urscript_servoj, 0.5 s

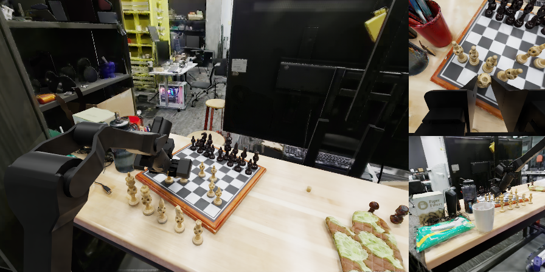R joints 11 113 79 -21 0 0, 488 94 67, 56 11 -82, 19 -98 0, 20. Camera 13 -218 524, 82 31 -48, 38 -93 4
servoj([0.1921, 1.9699, 1.3744, -0.3629, 0.0022, -0.0013])
rq_move(196)

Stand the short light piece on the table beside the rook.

servoj([0.1754, 1.9070, 1.3935, -0.4417, -0.0009, -0.0196])
rq_move(255)
